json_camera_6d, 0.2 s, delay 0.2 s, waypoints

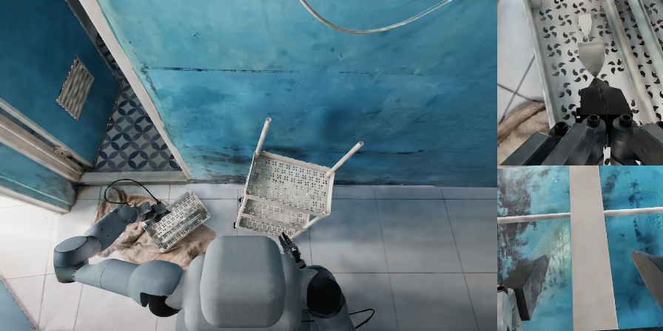R 145 311 1230, -50 -80 33, 10 -43 -90, 72. L -416 250 1484, 47 10 88, 43 84 -33, 1. Camera 1574, 1 -37 -93
{"right": {"position": [0.145, 0.311, 1.230], "rotation": [-0.861, 0.412, -0.297, 0.103, -0.430, -0.897], "gripper": 0.072}, "left": {"position": [-0.416, 0.250, 1.484], "rotation": [0.771, -0.533, -0.349, 0.433, 0.840, -0.327], "gripper": 0.001}}

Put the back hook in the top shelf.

{"right": {"position": [0.145, 0.311, 1.230], "rotation": [-0.861, 0.417, -0.291, 0.097, -0.427, -0.899], "gripper": 0.073}, "left": {"position": [-0.421, 0.272, 1.532], "rotation": [0.769, -0.538, -0.345, 0.437, 0.837, -0.329], "gripper": 0.000}}
